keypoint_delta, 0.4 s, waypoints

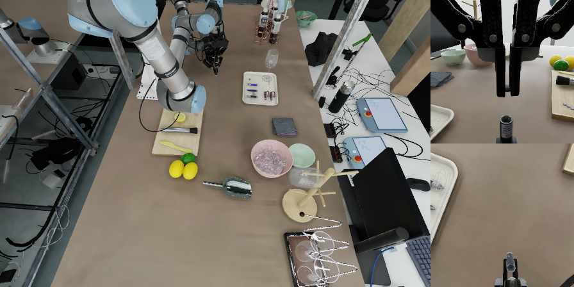R 6 808 1153, 0 100 0, -96 0 -27, 7. L 6 887 1156, 24 35 -91, -97 0 -26, 12. Camera 1011, 0 82 57, 100 0 0

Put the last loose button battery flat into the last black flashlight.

R501519500493500497507500501 L500500500511500503489500497
